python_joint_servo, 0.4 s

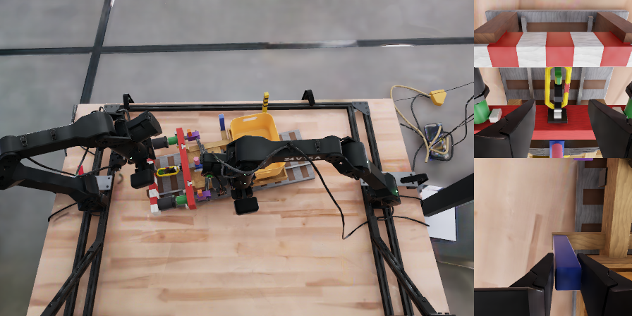R joints 0 128 122 -79 -2 -11, -3 -5 135, -2 11 -99, 98 20 0, 16. L joints 20 67 56 -65 2 -171, 74 245 157, 5 -26 -97, 98 20 0, 39. Camera -315 -10 1017, 43 1 -90, -1 -100 -1
right.servo_j([-0.006, 2.237, 2.135, -1.377, -0.027, -0.195])
right.gripper.move(0.016)
left.servo_j([0.356, 1.174, 0.983, -1.142, 0.034, -2.982])
left.gripper.move(0.039)

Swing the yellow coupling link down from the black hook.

right.servo_j([-0.013, 2.197, 2.071, -1.355, -0.030, -0.200])
right.gripper.move(0.000)
left.gripper.move(0.040)
